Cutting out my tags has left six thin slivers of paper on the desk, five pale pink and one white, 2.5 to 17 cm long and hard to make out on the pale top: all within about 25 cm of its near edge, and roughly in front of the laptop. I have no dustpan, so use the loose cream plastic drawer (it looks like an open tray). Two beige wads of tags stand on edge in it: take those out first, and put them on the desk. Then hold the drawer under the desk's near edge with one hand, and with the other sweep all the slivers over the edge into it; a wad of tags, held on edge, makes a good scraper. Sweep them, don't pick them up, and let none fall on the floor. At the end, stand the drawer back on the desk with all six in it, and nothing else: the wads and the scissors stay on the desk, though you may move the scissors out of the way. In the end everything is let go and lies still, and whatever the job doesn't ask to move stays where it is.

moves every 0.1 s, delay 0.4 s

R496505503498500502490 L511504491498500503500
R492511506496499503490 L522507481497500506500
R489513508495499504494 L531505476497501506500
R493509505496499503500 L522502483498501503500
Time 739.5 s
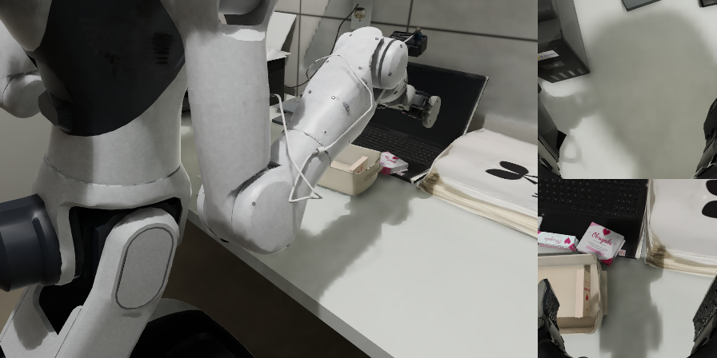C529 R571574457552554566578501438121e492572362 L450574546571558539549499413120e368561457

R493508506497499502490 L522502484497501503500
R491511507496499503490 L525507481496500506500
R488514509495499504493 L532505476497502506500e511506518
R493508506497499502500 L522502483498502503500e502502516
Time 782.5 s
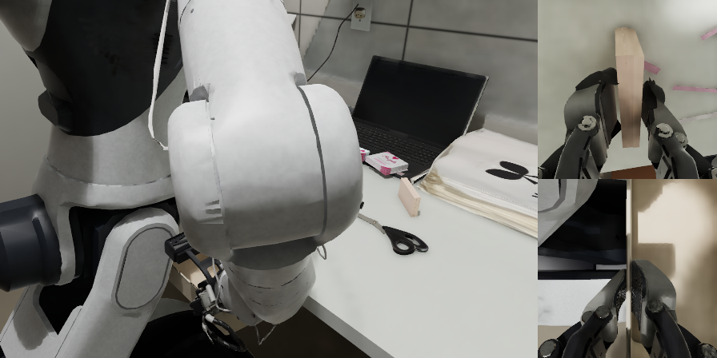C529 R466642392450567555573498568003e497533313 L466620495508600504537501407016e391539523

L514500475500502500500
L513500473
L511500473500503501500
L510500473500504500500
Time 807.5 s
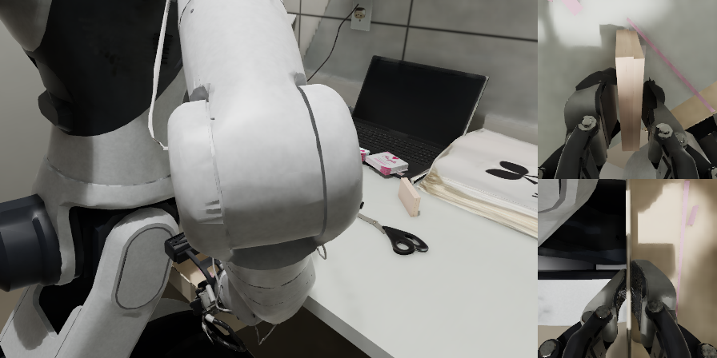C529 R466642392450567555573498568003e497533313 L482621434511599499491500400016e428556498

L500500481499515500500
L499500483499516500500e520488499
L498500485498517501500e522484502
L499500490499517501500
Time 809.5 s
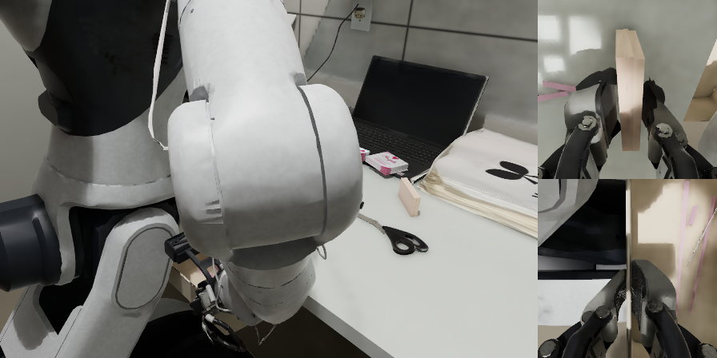C529 R466642392450567555573498568003e497533313 L492616430508599493431500427016e451535502

L514501521
L518500524
L524500533
L524500533
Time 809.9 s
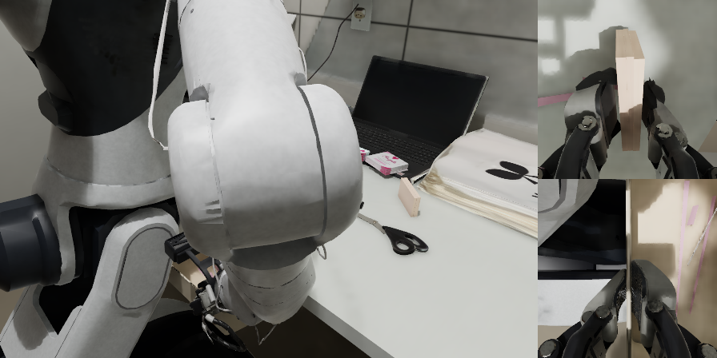C529 R466642392450567555573498568003e497533313 L499617439508599493431500427016e451531505

L523500532
L521500530
L514500520
L512500517
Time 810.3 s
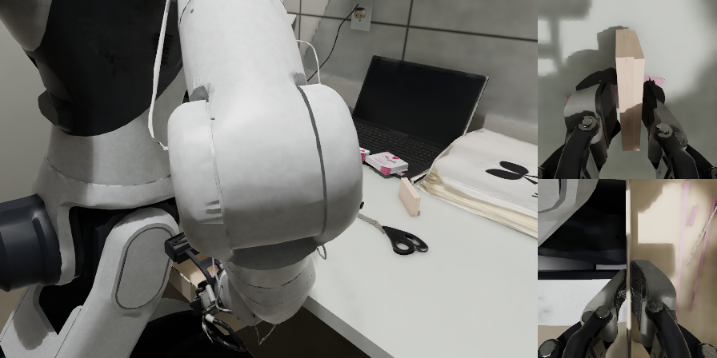C529 R466642392450567555573498568003e497533313 L506617449508599493431500428016e451528508

L511500515
L511500515
L509500512
L508499510
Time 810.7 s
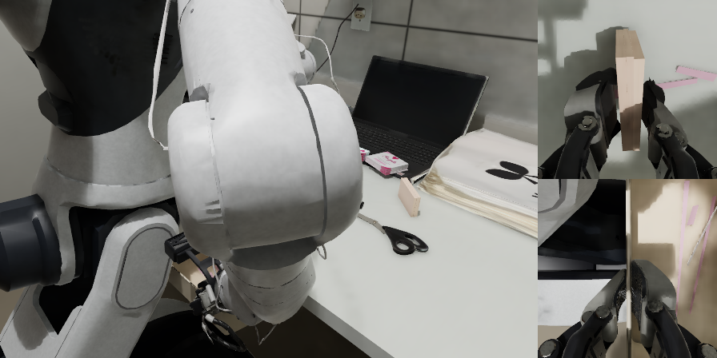C529 R466642392450567555573498568003e497533313 L514617459508599493431500428016e451527509

L507499507
L506499505
L505499505
L505499505
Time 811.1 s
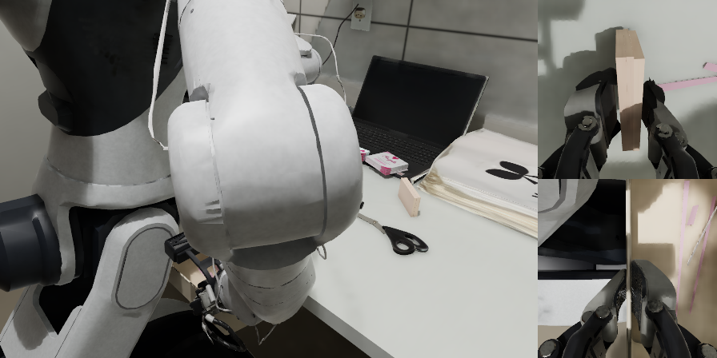C529 R466642392450567555573498568003e497533313 L517618464508599493431500427016e451526509

L505500505
L504500504
L503499503
L502499501
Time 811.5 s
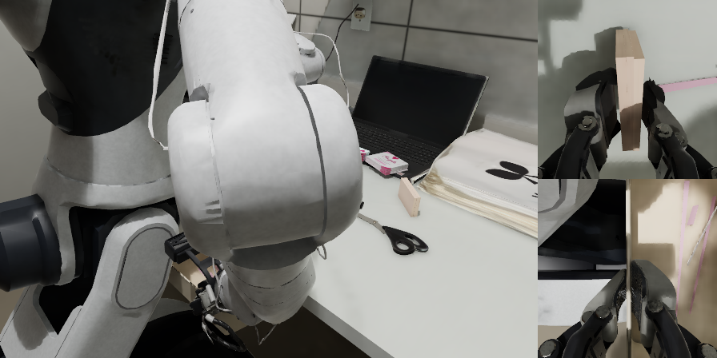C529 R466642392450567555573498568003e497533313 L519618466508599493431500427016e452526509

hold
hold
hold
L501502500
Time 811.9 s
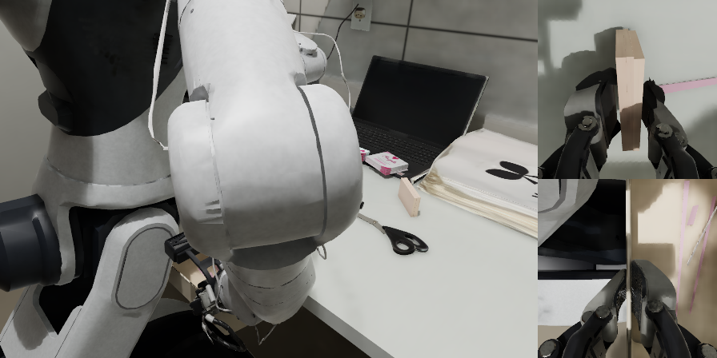C529 R466642392450567555573498568003e497533313 L520618467508599493432501427016e452525509

L500506500
L499508500
L498510499
L493506495
L487503490
L483502487
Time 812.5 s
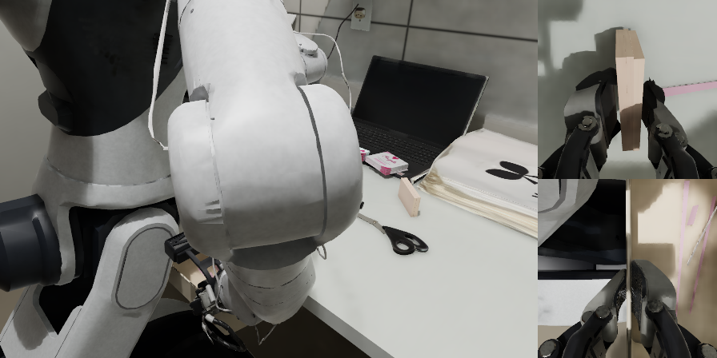C529 R466642392450567555573498568003e497533313 L520619468509599493432501427016e452526508

L481502487
L478502485500498501500
L476502483500497500500
L475502481500496500500e489512503
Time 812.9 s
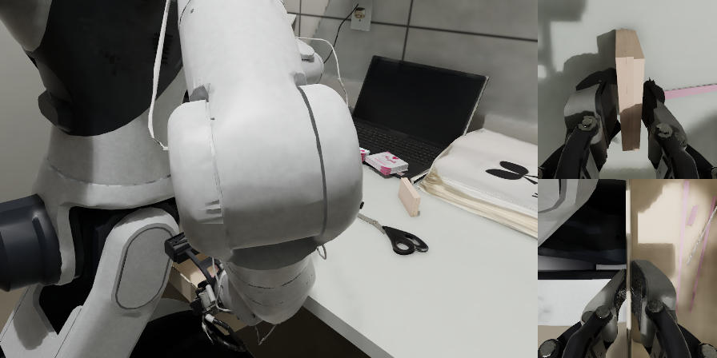C529 R466642392450567555573498568003e497533313 L518620465509599493432501427016e451527509

L474502480500495501500e490512502
L476502477499493501500
L477502478499492501500
L478502477500492501500
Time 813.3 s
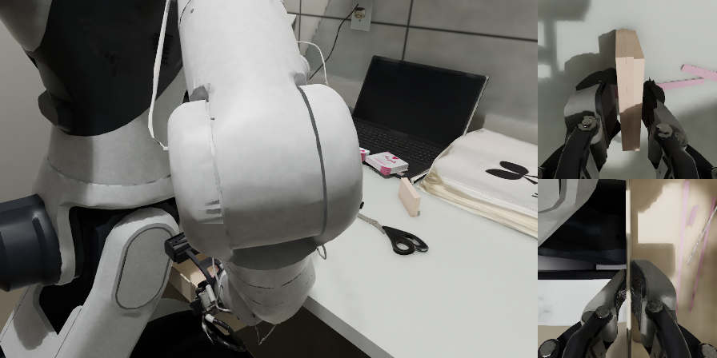C529 R466642392450567555573498568003e497533313 L510620459509599494434502425016e448529510

L480502476500492501500
L480502473499492501500
L481502473499493501500
L482502472500495501500
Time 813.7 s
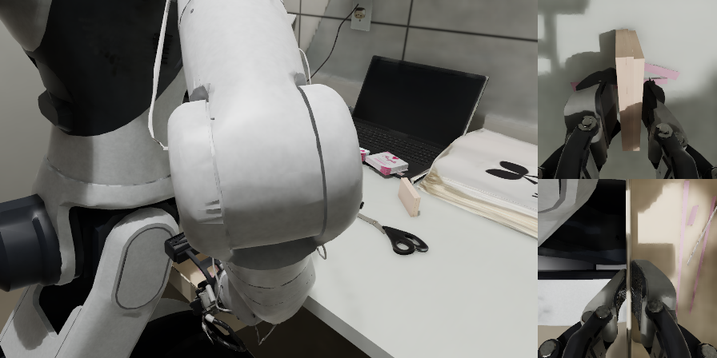C529 R466642392450567555573498568003e497533313 L502620451510599495443501418016e446533510

L482502472500497501500
L482502472
L483502472499502501500e509501488
L483502473499506501500e511498488
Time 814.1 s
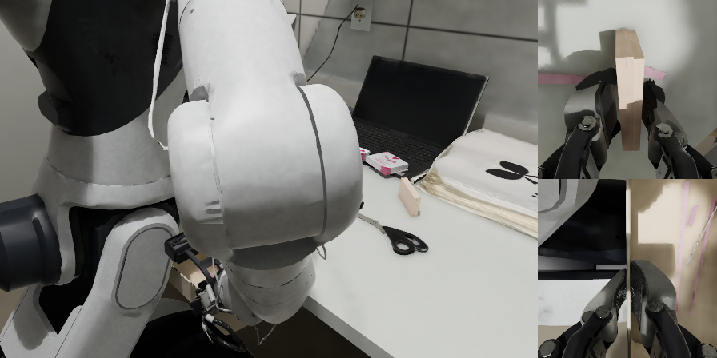C529 R466642392450567555573498568003e497533313 L495620441511599496453501412016e446536507

L484502476500509501500
L485502478500510501500
L486501479499510501500
L486501480497511503500
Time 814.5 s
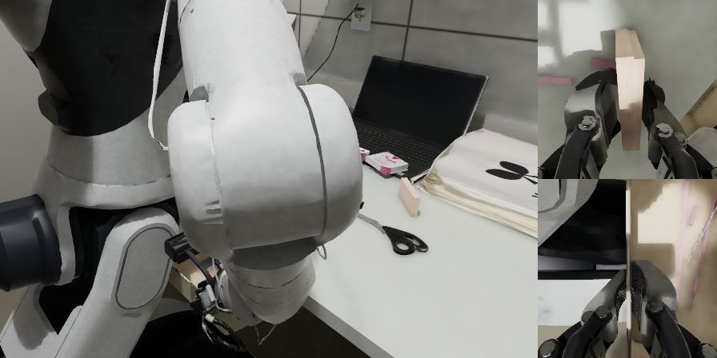C529 R466642392450567555573498568003e497533313 L490620430510599495453500412016e449538502

L486501481496512504500
L487501482495511504500
L486501482494510505500
L492494490496505504500
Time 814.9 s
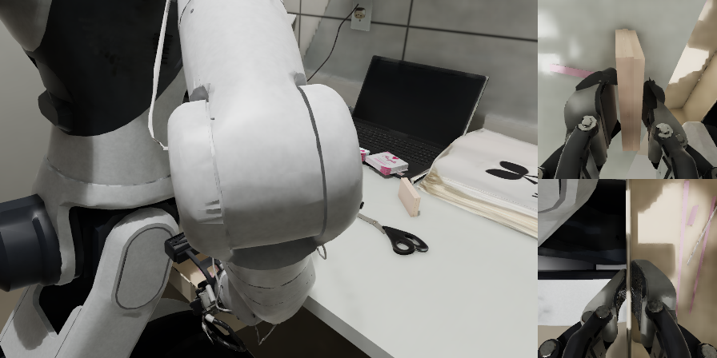C529 R466642392450567555573498568003e497533313 L484620421508599492441498419016e452538498

L499487498497501503500
L510489514502500498500
L518495528506500494500e507481512
L518498528507500493500e507480511
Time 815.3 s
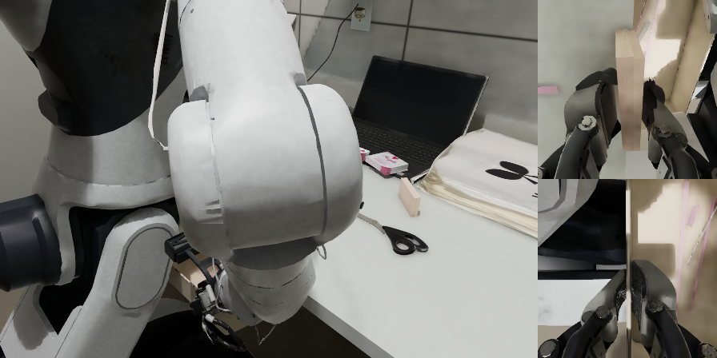C529 R466642392450567555573498568003e497533313 L479620414500599485430489429016e452538496

L511499532506501495500
L504500535503501497500
L502501535503501498500
L501500519
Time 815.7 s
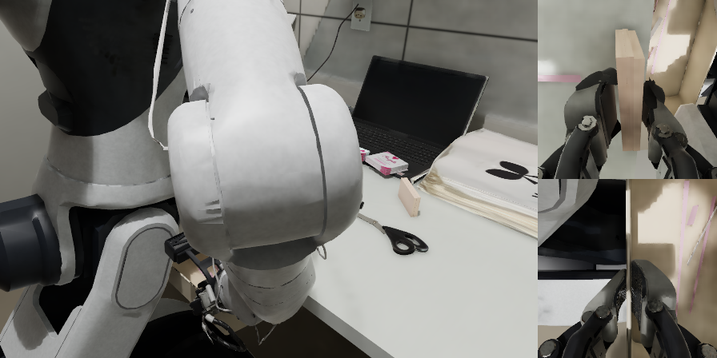C529 R466642392450567555573498568003e497533313 L484617421505599489429496429016e453534500

L497500514
L495501516
L495502519500501500500
L496501514
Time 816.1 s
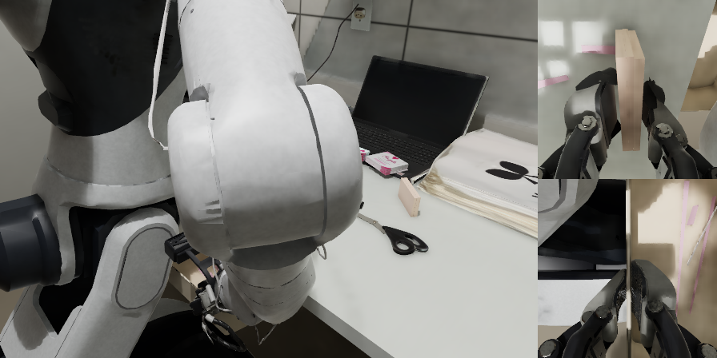C529 R466642392450567555573498568003e497533313 L486617432508599493428500430016e451529506

L497501512
L498501509
L498501508e499494505
L497501507501501500500e499494504
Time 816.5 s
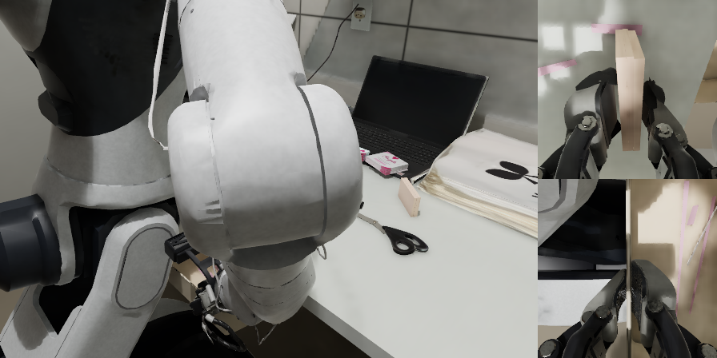C529 R466642392450567555573498568003e497533313 L484617438508599492428500431016e449528510

L498501508
L498501507
L498501507
L498500504
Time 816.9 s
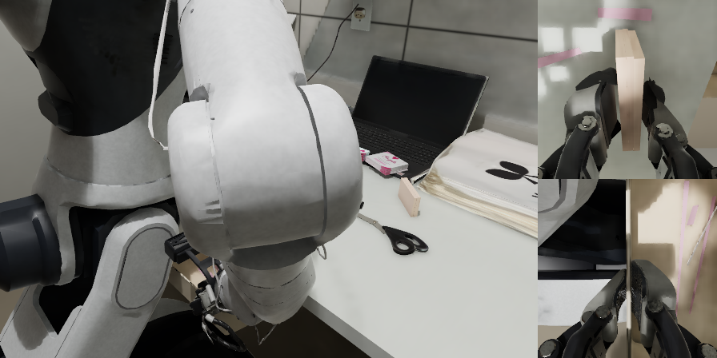C529 R466642392450567555573498568003e497533313 L484617441508599492427500431016e447526513

L499500502
hold
hold
hold
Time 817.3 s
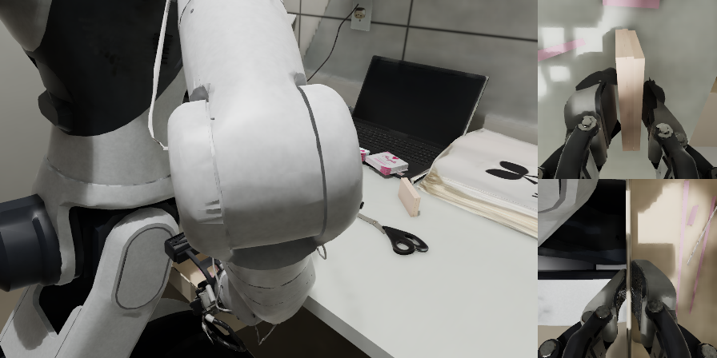C529 R466642392450567555573498568003e497533313 L483617443508599493427501432016e447525514

L507501513500494500500
L515502525500487500500
L520502531500483500500
L520502530500483500500
L519502529500484500500
L519502529500484500500e487508506
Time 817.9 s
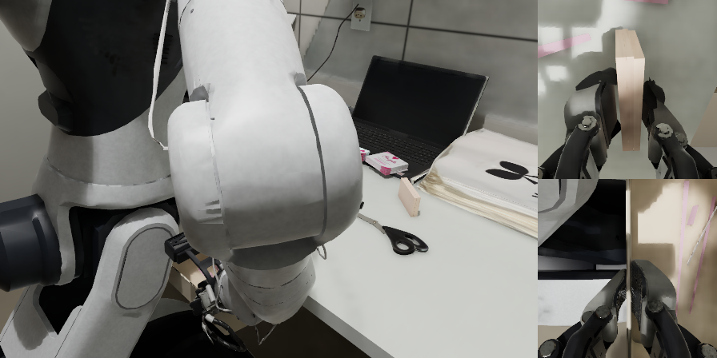C529 R466642392450567555573498568003e497533313 L485617446508599493430501428016e445525515

L519502530500483500500e487509504
L518502529499483500500
L518502528499483500500
L518502528500483500500
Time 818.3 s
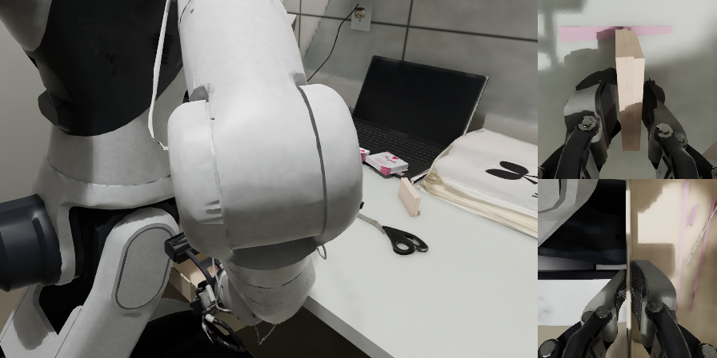C529 R466642392450567555573498568003e497533313 L493618458509599496448501414016e441525518

L510507517500490500500
L504512507500497500500
L499509494
L498504485500501500500
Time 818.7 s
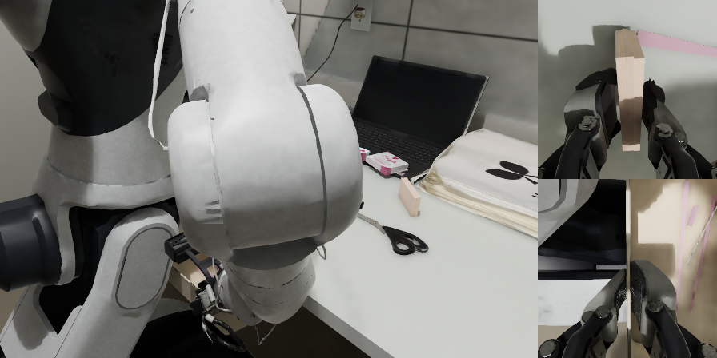C529 R466642392450567555573498568003e497533313 L501618470510599497470501405016e438528520

L497502479499503500500
L496502477499503501500
L495502476500504501500
L494502475500505501500
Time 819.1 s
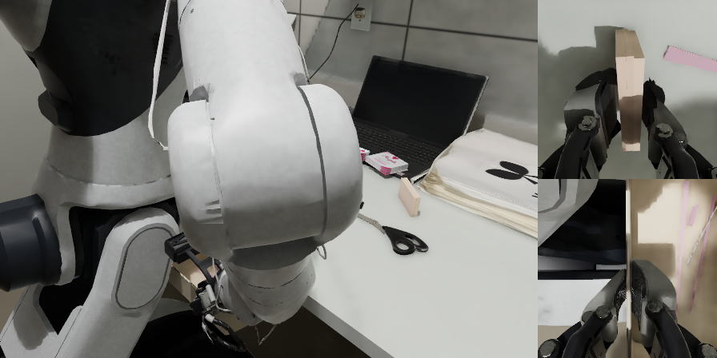C529 R466642392450567555573498568003e497533313 L503621472511599499476501403016e438529519

L493502475499505501500e504509491
L493502475499505501500e504509491
L491502474499505501500
L490502474500506501500
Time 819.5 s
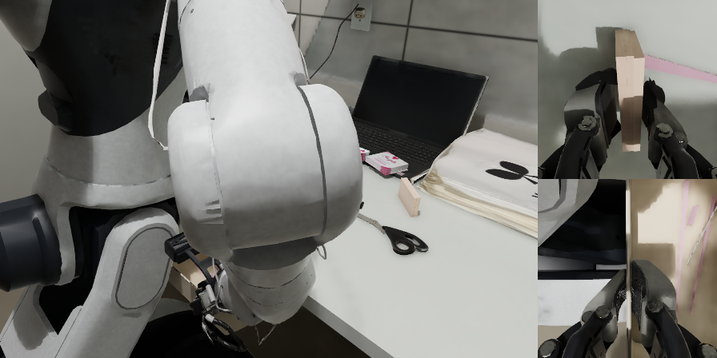C529 R466642392450567555573498568003e497533313 L503621463511599498470501405016e441531515

L490502476500506501500
L490502475499507501500
L490502476499507500500
L489502476500507500500
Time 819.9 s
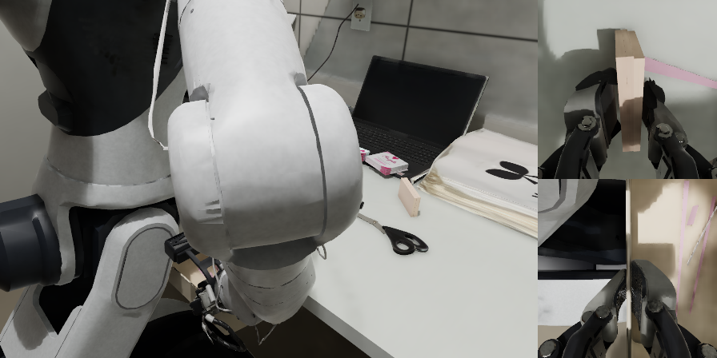C529 R466642392450567555573498568003e497533313 L501621454511599497463501407016e444533512

L488502476500507501500
L487502476500507501500
L487502477500507501500
L487502476499507501500
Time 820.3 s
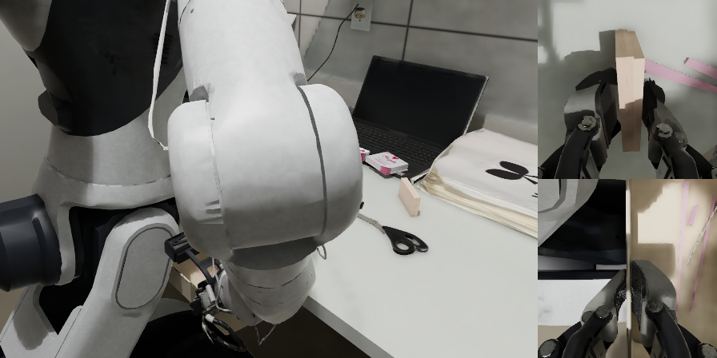C529 R466642392450567555573498568003e497533313 L498621447511599496456501410016e446533509

L487502477499506501500
L486502477500506501500
L486502477500506501500
L486502477500507501500
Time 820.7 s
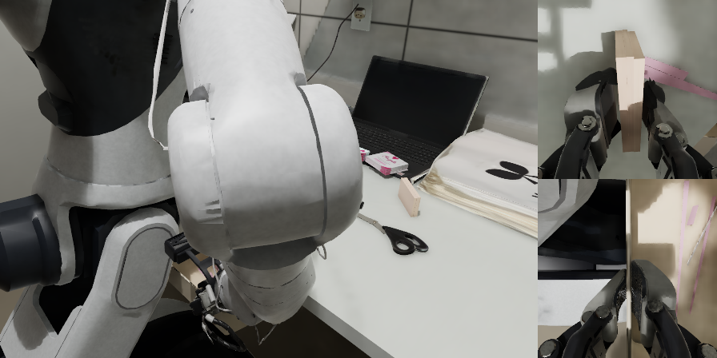C529 R466642392450567555573498568003e497533313 L495621438511599495448502415016e449534505

L486502478499506501500
L485502477499505502500
L485502478499505502500e507500488
L485502478499505502500e507500488
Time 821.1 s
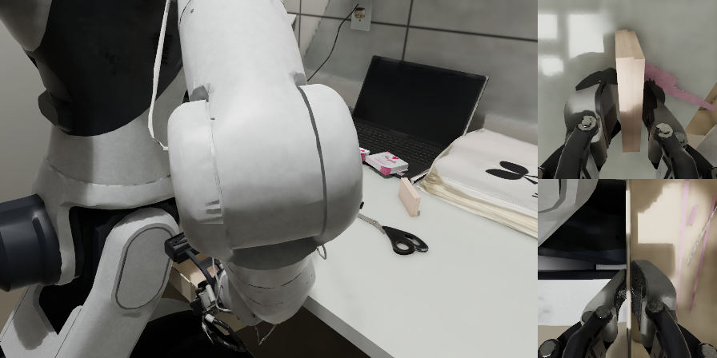C529 R466642392450567555573498568003e497533313 L491621429510599495440502420016e452535501

L487502481498504502500
L487502481497503503500
L486502480496503504500
L485502479496503505500
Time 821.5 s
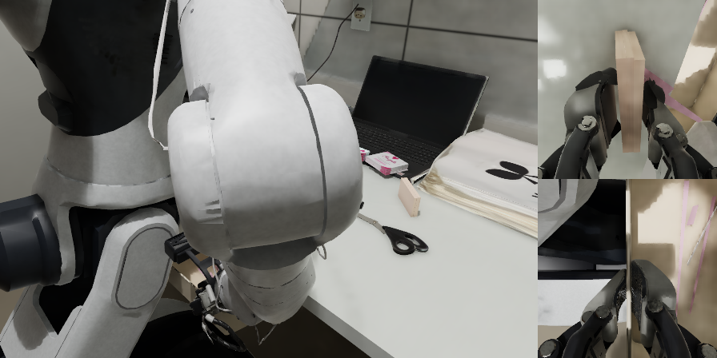C529 R466642392450567555573498568003e497533313 L486621421509599493435500424016e454536497

L491495488497501504500
L496488497498500503500
L509489513501500499500
L518494526504501495500
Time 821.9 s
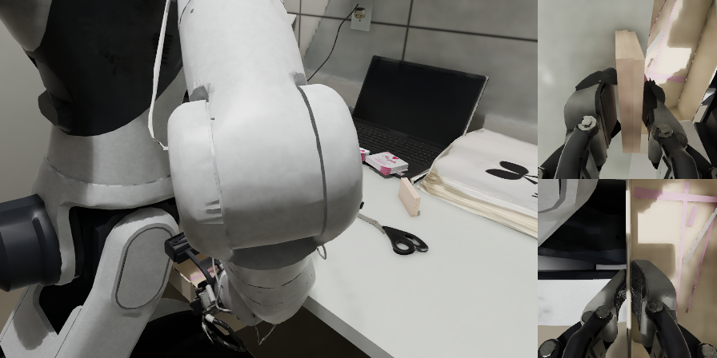C529 R466642392450567555573498568003e497533313 L482621414505599488432495427016e455537494

L519497530505500495500
L511497531504501497500
L505498534503502498500
L502499534502502498500
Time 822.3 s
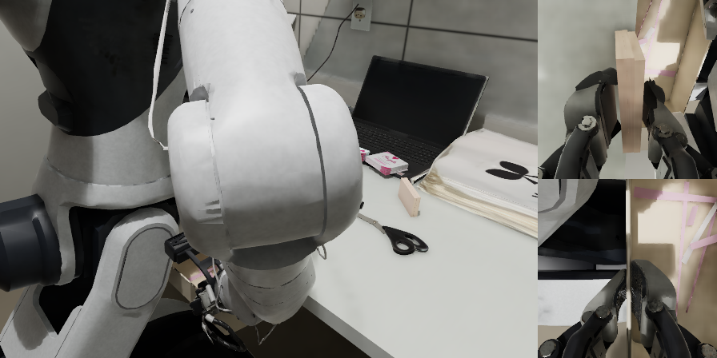C529 R466642392450567555573498568003e497533313 L484618417504599489431495428016e454535496

L501500520
L497500515
L495500515500502500500
L495501518e495490513
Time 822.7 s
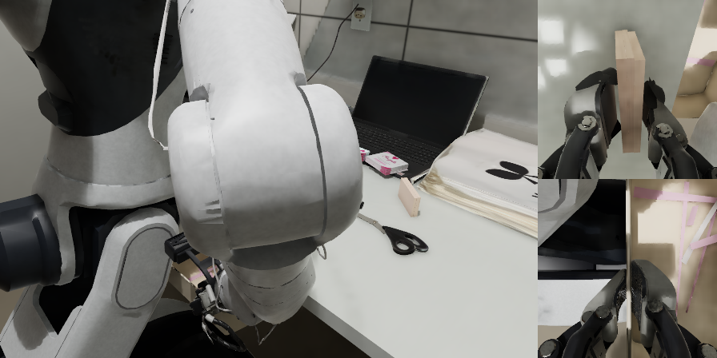C529 R466642392450567555573498568003e497533313 L487617430508599493429501429016e453531503

L496501514e496491511
L496500512500501500500
L497500509
L498500507
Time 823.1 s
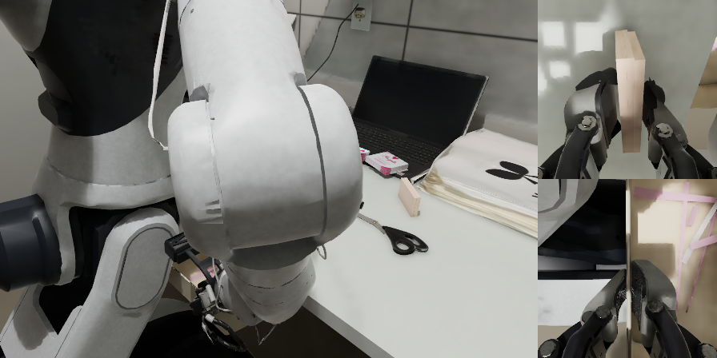C529 R466642392450567555573498568003e497533313 L486617435508599493428501430016e450529508

L498501506
L497501506500501500500
L498500506
L498500506
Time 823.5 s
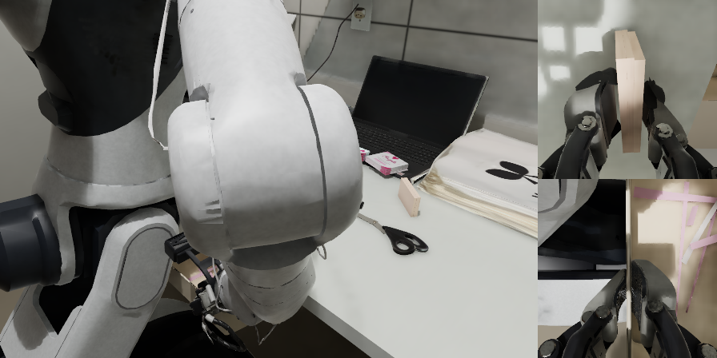C529 R466642392450567555573498568003e497533313 L485617440508599493427501431016e449526511

L499500503
hold
hold
hold
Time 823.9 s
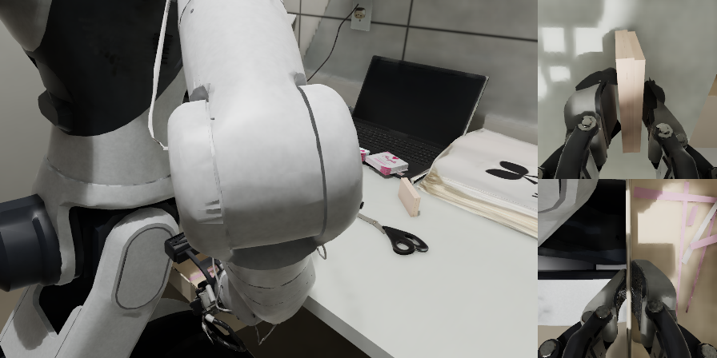C529 R466642392450567555573498568003e497533313 L484617442508599493427501432016e447526513

R510500489 L500503500498501502500
R520500477 L500505501496501504500
R526502469 L501507502496499505500
R525501470 L501507501498499503500
R525501470 L501507500
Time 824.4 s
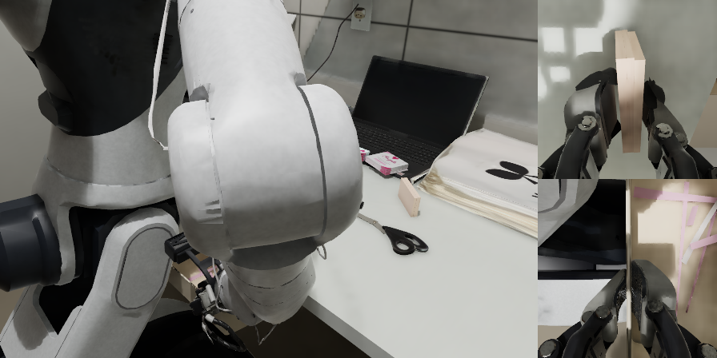C529 R467642391450566556573498568003e498532313 L484617442507599492426500432016e447526514

R526501470 L500507499
R526502470 L499504499
R525501470 L499502499
R525501469
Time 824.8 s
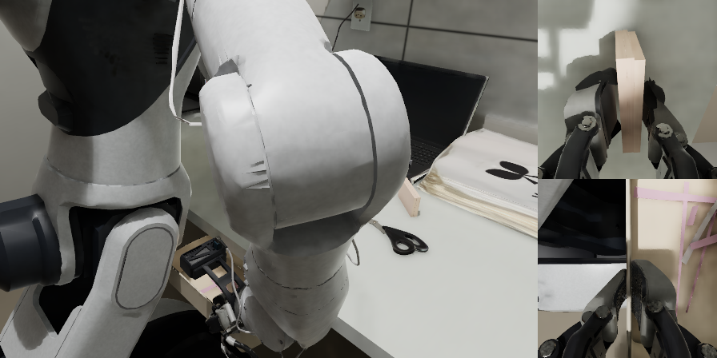C529 R476642381450566556573498568003e503527312 L484620443503599488426494432016e446527514

R516501480
R511502478
R509500471
R509502467
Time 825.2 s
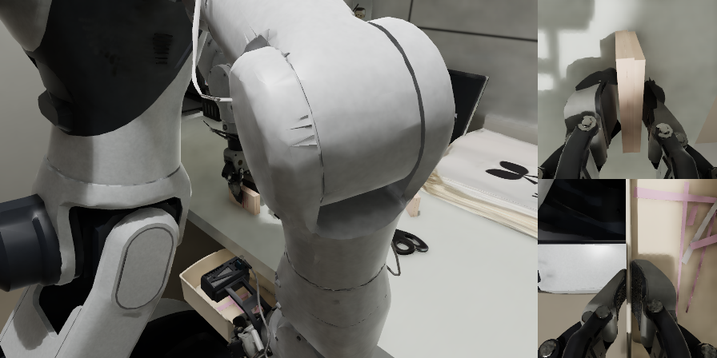C529 R485642369450566556573498568003e508523312 L484621443503599488427494432016e446527513

R500500468
R494496466
R492496470
R495484481
